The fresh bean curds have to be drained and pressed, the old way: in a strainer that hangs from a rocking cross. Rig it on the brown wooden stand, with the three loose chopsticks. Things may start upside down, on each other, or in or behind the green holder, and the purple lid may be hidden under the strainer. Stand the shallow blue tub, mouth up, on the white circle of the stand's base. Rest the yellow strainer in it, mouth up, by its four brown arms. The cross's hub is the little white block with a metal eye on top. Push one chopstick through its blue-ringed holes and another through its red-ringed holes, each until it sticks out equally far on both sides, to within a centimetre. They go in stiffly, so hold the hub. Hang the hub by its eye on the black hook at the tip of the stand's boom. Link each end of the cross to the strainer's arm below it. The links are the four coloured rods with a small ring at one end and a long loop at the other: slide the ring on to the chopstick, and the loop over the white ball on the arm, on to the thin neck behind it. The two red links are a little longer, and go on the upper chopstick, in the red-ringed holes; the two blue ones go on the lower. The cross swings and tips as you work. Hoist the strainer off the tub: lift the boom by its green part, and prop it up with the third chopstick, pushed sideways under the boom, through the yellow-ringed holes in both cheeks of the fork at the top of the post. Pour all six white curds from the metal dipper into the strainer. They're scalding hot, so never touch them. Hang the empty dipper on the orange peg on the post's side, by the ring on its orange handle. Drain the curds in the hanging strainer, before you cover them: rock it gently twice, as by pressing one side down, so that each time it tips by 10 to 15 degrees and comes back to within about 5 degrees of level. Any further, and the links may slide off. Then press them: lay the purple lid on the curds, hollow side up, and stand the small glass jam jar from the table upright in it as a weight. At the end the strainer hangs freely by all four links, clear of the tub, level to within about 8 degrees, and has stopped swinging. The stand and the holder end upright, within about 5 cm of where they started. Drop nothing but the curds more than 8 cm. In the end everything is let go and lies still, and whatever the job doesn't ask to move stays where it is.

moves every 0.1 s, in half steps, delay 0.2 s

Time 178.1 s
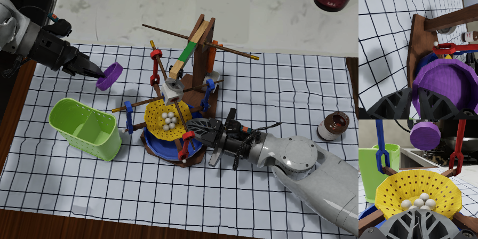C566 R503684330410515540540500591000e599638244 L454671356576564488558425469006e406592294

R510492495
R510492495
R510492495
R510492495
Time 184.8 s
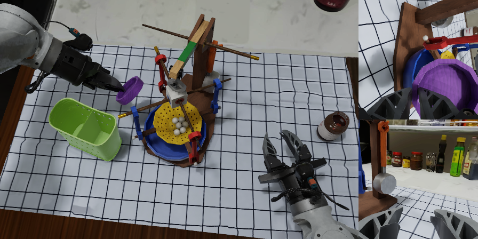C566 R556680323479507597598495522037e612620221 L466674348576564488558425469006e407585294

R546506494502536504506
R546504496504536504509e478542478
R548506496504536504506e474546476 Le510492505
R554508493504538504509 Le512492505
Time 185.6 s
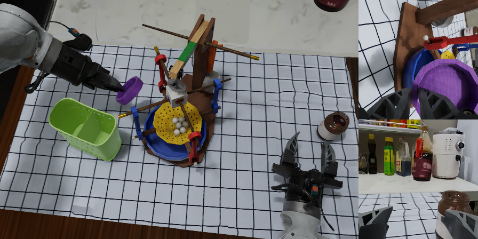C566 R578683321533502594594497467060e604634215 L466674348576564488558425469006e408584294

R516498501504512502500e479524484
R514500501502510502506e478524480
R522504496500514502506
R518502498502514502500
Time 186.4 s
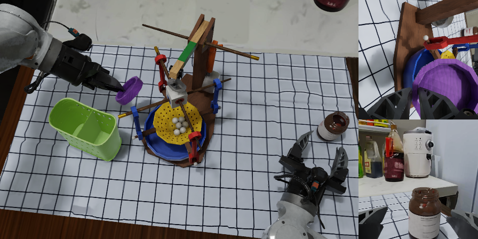C566 R586684320552500585585499448069e597643212 L466674348576564488558425469006e408584294

R514502495500510502500
R508502497
hold
hold
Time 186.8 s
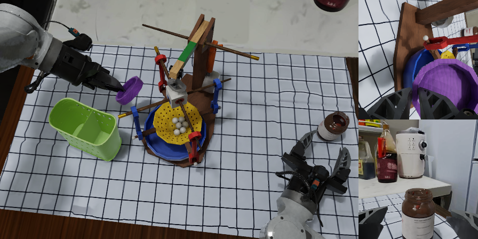C566 R588684320557500583583500443069e593646210 L466674348576564488558425468006e409583295

hold
hold
hold
hold
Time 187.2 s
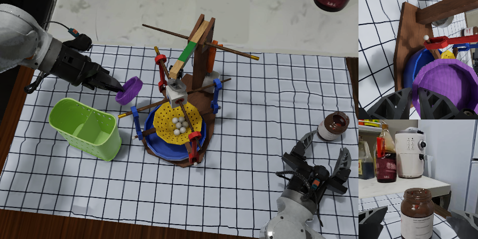C566 R589684320557500582582500443069e593646210 L466675348576564488558425469006e409583295

hold
R514500521500502500500 L521502490
R528498542500506500500 L540506480502502504495
R537492553502508500500 L552506472503504506495
R535492553502508500500e476524522 L554502473502504504495
R525494538e479520512 L552502474502504504495
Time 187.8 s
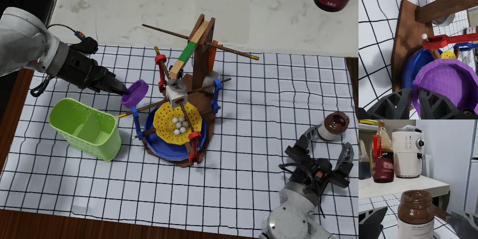C566 R592684325559500581581500441069e592648212 L470676346574566489560427468006e410581295

R518498519 L550502474503504506495
R513500515 L546502478503504506495
R511498515 L540502480502504504495e502498500
R507498509 L525500486e496502498
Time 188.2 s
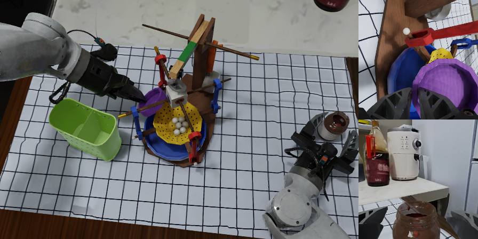C566 R597683331561500579579501439069e589651215 L480677342571570489563430465006e412578295

R502498504 L523502488500502502495
L519508488500502504495
L521504488
R500500502500500500460 L515506493502502502495
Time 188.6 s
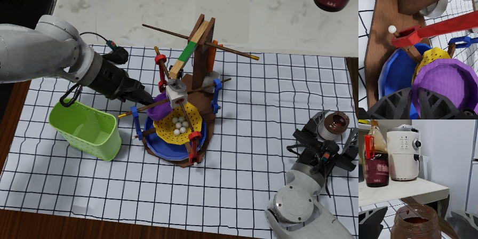C566 R598683333561500579579500439069e589651216 L484678340569572489564433463006e413577295

R500500502500500500460 L513508493
R500500502500500500460 L513506491500502502495
R502500500500500500460 L511506493
R500500500500500500460 L511508493500502502495
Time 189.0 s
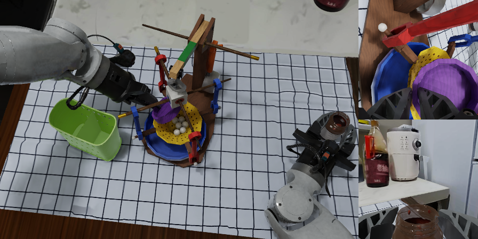C566 R598683333561500579579501439046e589651216 L487679339567573490565434462006e414577296

R500500500500500500460 L511510493
L509506491
L505504494
L504502496
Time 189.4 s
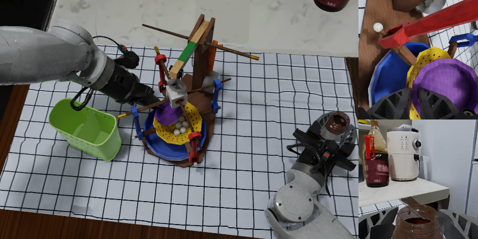C566 R598683333561500579579501439046e589651216 L488680339566574490566436461006e416577296

L504502496500502500514
L504502496
L502502496
L502502496500500500492
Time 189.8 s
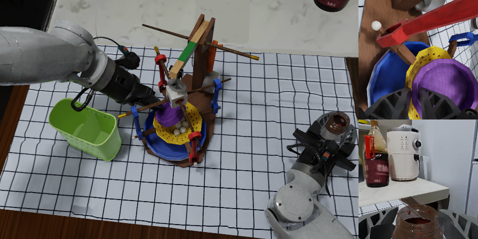C566 R598683333561500579579501439046e589651216 L489680338566574490566436461012e416577296

L500502498500500500491
L500500498500500500495
hold
hold
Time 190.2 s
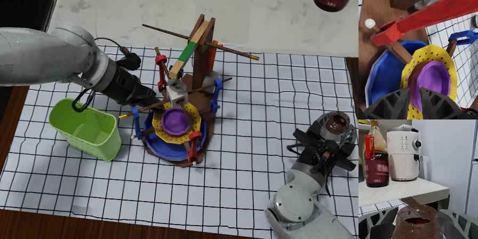C566 R598683333561500579579501439046e589651216 L489680338566574489566436461009e416577296

hold
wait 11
R498470500500498500490 L490492505498500498500
R494440499500496500490 L483484508497498494500
R494424501 L477482514497496494500
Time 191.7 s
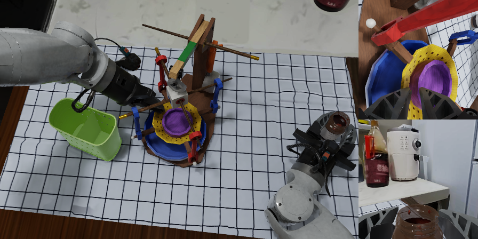C566 R598683333561500579579500439046e590650216 L489680338567574489565435461009e415577296

R470448497502482498490 L459488518496496494500
R445468495502468500490 L442490525493496493500
R439482489500464500490e527462468 L430496530493494493500
R437484489500464498490e524462472 L430500530496496494500e473530492
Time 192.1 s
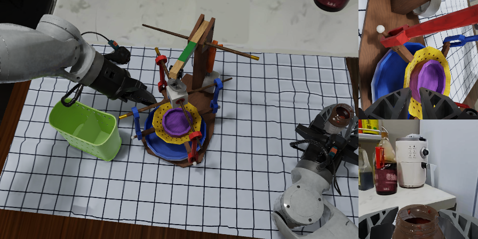C566 R593672333553500584584501447046e595644214 L484676340571569488562430463009e412578295

R441484487500466498490 L430500530496496494500e477532494
R439484487500466500490 L436496532495494492500
R437484489500464500490 L460502520
R437484489500464498490 L483506508
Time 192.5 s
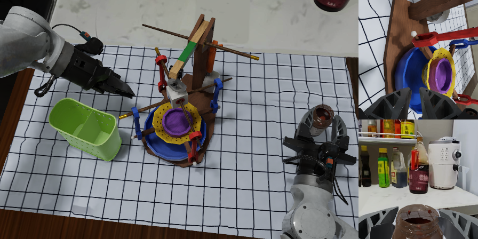C566 R580669331530500595595501470046e601636209 L470674346575565487558426467009e408583294

R437484489500464498490 L496506496
R437486487500464500490 L498506498
R437486487502464500490e516468503 L498506498
R437486489500464500490e512472503 L498504498
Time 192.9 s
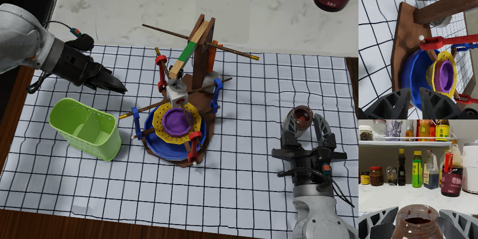C566 R567666329504500600600501496046e607627210 L467674348576564488558425468009e407584294

R439484489500466500490
R439482489502466500490 Le510490505
R439482489502466500490 Le512490505
R439482491502466500490
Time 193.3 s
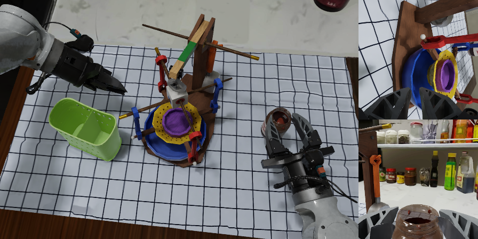C566 R553664326478500597597501522046e610621211 L467675347576564488558425469009e407584294

R437480491502464500490 L500496502
R439482491502464500490
R447484494502468500490
R457484496502476500490
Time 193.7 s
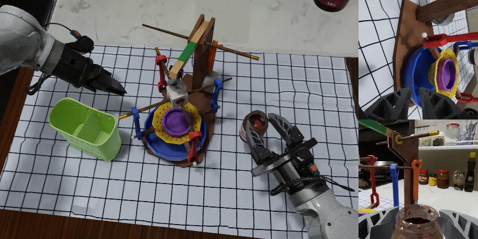C566 R539661324453500588588501547046e612618214 L466675347575565487559425469009e408584294

R466484497502480500490
R478490500502488500490
R484492501502492500490e494514499
R480492498502490500490
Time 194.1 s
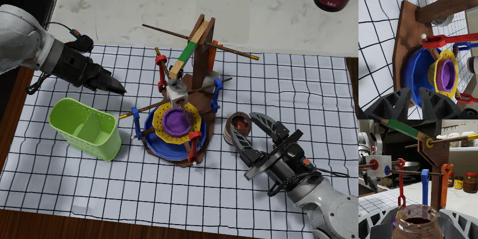C566 R531659322438500578578501562046e612618216 L466675347576564488559425469009e409583294

R482490500502490502490
R486492499502492502490 Le510492503
R488494501502494500490 Le510492505
R488494499500494500490 L498502498
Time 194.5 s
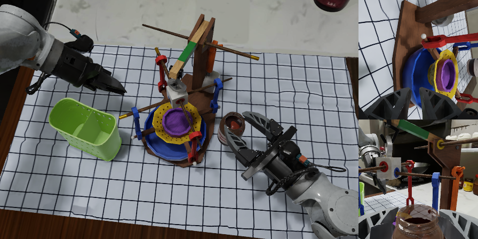C566 R527659321432500574574501568046e611620216 L467675348576564488558425469009e409583294

R488492499502494502490
R488494499502494502490
R490496501500494500490
R494494501
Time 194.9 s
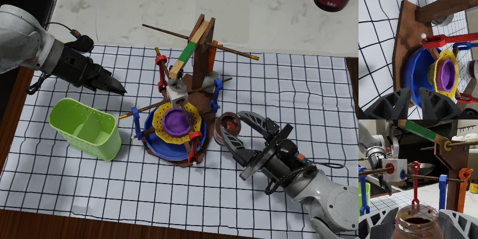C566 R525658321429500571571501571046e611621217 L466675347575564488559425469009e410582295

R498494502
R498496500
R498496500
R498496500
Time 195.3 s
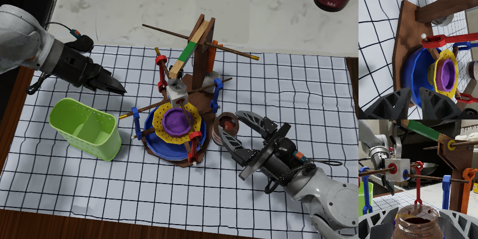C566 R524658321428500569569501572046e610623217 L466675347576564488559425469009e410582295

R498496500
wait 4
R481500508500494500490
R461500517500486500490
R456496524502484502490
R456494526502486502490
R458496524500486502490
R462498523500486502490
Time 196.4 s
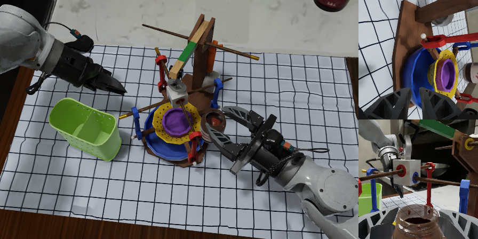C566 R516658324421500562562501579046e607630220 L466675347576564488559425469009e410582295

R468500523502490500490
R471500518502490500490
R471500514500490500490
R471500516500490500490
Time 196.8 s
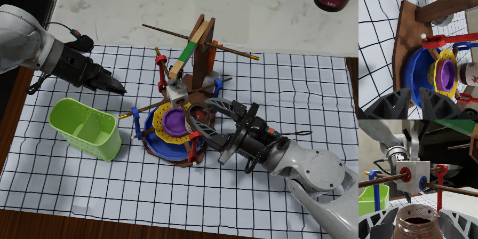C566 R508658327416500554554501584046e602638226 L466675347576564488559425469009e410582295

R471500516500490502490
R473502518500490500490
R471502516500490500490
R475500514500492500490e474522522
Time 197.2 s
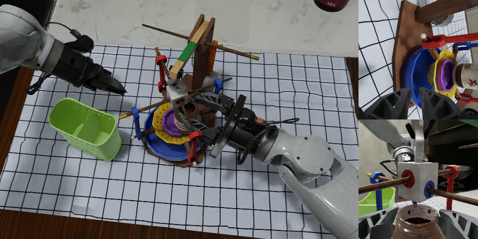C566 R502658330412500547547501588046e598642232 L466675347576564488559425469009e410582295

R483502509e481518514
R495504508
R500510504
R500512500
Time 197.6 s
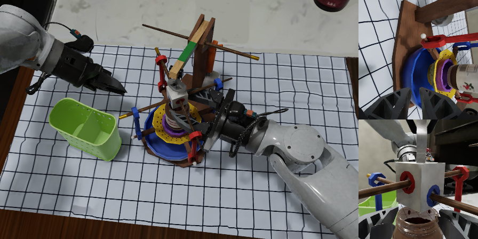C566 R498658332409500542542501591046e594646236 L466675347576564488559425469009e410582295

R498512500
R500516500
R500516500
R500514500
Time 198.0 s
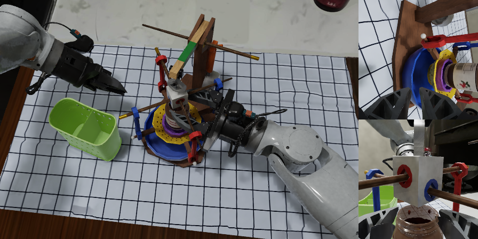C566 R498660332409500543542501591046e594646236 L466675347576564488559425469009e410582295

R500514498
R500512498
R500508498
hold
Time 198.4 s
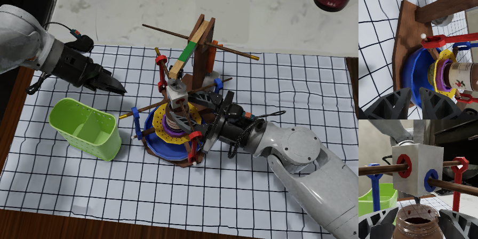C566 R498662332410500543543501590046e593647236 L466675347576564488559425469009e410582295

hold
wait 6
R500504500
R500504500500498500514
hold
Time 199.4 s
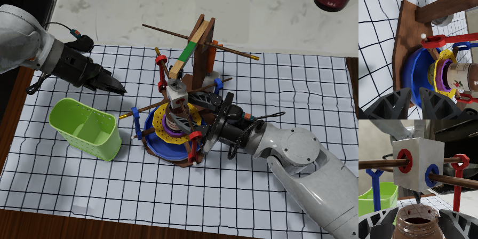C566 R498663332410500543543501590046e593647236 L466675347576564488559425469009e410582295

R500502502500500500506
R500502502
R500504502
hold
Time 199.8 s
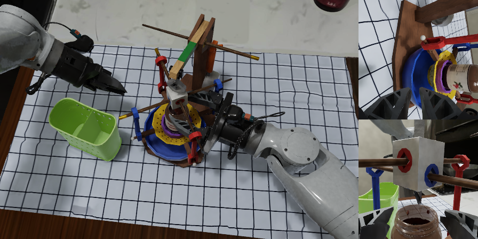C566 R498663332409499542542501591055e593647236 L466675347576564488559425469009e410582295

R517498492500506500500
R533496485500512500500
R542498480500514498500
R540496479498514500500
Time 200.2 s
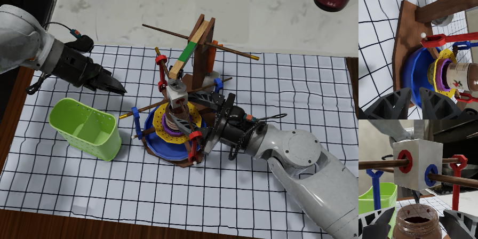C566 R500663332411499545545501589054e594646234 L466675347576564488559425469009e410582295

R540496479498514500500
R540498479500514498500
R546496476500516498500
R550496474498516500500
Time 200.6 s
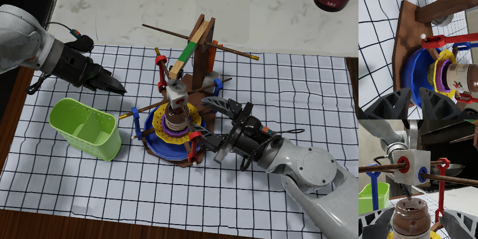C566 R508661328416499554554501584054e600641226 L466675347576564488559425469009e410582295

R554498469498518500500e524458450
R556498469498520498500e524452450
R549498466498516498500
R537498467498508500500
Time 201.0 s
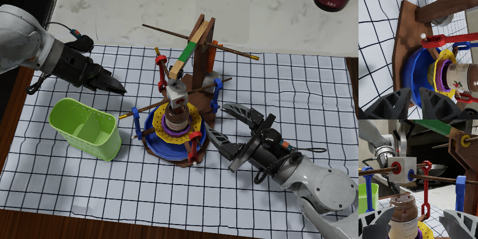C566 R519659324424499565565501576054e605633218 L466675347576564488559425469009e410582295

R530500471498504498500
R517502485
R511500485
R515496485
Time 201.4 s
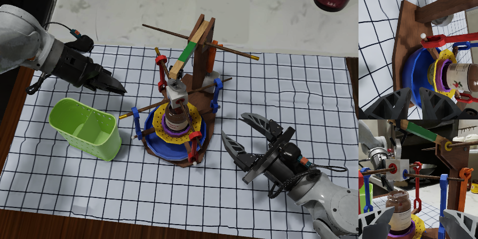C566 R526658319429499570570501571054e610622213 L466675347576564488559425469009e410582295

R513498485
R511500487
R509498489
R507498489
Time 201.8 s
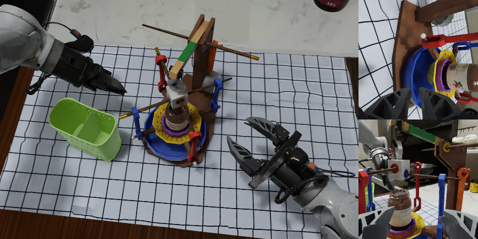C566 R529658316429500570570501571054e612617213 L466675347576564488559425469009e410582295

R507498489
R507500489
R505500492
R502500496
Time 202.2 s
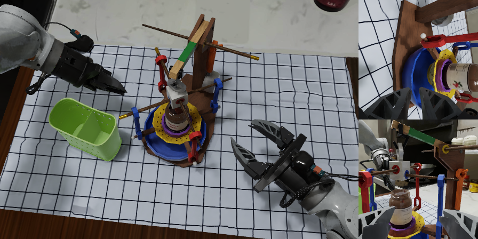C566 R531657315429500570570501571054e613612214 L466675347576564488559425469009e410582295

hold
hold
hold
hold
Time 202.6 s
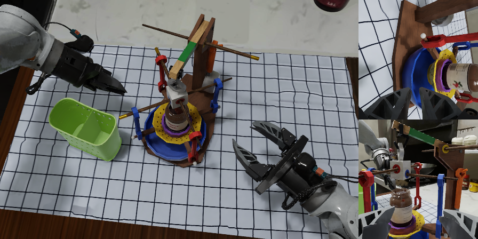C566 R531657314429500570570501571054e614610215 L466675347576564488559425469009e410582295

hold
hold
hold
hold
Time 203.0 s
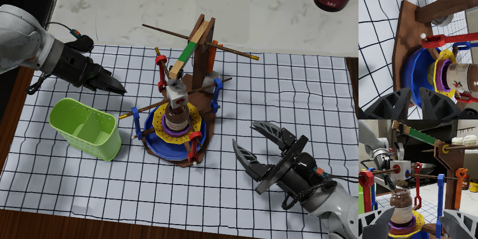C566 R531657314429500570570501571054e614610215 L466675347576564488559425469009e410582295

hold
hold
hold
hold
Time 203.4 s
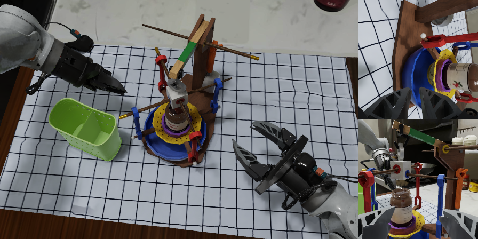C566 R531657314429500570570501571054e614610215 L466675347576564488559425469009e410582295

hold
